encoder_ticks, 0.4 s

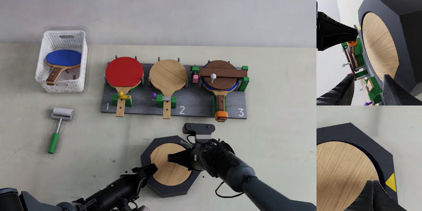R joints 32 93 -46 1 29 28, 281 -133 80, 29 18 -94, 6 -98 -17, 0. L joints -59 107 -24 -12 -55 104, 233 -15 95, 62 -69 -38, -8 42 -90, 36. Camera -2 -50 946, 46 2 -89, 4 -100 0
2407,3104,1528,2058,2374,2371,0,1373,3264,1781,1908,1421,3232,36

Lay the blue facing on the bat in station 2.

2407,3117,1534,2060,2357,2371,0,1373,3263,1781,1908,1421,3232,23
